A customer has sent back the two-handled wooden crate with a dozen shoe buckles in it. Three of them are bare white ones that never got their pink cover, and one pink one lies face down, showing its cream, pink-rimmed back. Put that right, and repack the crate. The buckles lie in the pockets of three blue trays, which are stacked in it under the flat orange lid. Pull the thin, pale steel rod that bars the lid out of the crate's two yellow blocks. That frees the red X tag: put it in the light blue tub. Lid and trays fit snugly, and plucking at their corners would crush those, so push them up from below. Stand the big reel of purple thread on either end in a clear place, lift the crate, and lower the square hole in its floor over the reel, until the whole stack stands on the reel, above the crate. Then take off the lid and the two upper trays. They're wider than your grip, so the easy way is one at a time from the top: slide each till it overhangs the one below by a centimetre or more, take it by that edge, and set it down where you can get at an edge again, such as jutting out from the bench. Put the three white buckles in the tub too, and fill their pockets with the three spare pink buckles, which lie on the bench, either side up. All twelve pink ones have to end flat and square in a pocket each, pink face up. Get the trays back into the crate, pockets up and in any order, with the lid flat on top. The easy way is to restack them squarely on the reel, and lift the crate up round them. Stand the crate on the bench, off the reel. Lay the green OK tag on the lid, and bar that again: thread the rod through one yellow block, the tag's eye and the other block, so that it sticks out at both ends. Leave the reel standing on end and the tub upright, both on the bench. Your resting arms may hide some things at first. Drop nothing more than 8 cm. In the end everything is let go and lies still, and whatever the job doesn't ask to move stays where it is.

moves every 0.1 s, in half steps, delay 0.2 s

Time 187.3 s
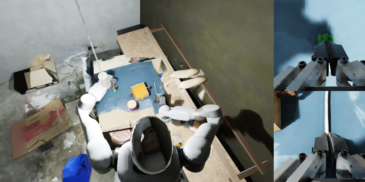C560 R543830425490562577599503511006e615727335 L442833451520591537593495462005e416716347

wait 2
R500472498
R499450496
R494444501
R482436479500496500495 L502468500
R474428454500492498495 L504436499
R477450466500494500495 L504448501
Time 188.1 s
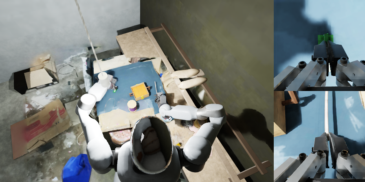C560 R544821422490563577599502511006e618723334 L442832451520591537593495462005e416714347

R485480487 L508482498e496480503
R498496500 L506506491e505492503
R498496502 L501502496
R498496502
